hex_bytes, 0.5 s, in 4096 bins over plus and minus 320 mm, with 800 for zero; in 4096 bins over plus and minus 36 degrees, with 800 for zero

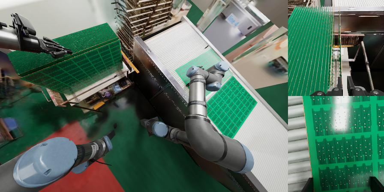R 577 673 316, 3 100 3, 87 -4 49, 88. L -375 465 374, 59 69 42, 59 -2 -80, 12. Camera 674, 16 96 25, 99 -16 0

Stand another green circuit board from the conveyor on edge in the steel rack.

8028047FD80080080000F81E7FA7EF7F48307A8694
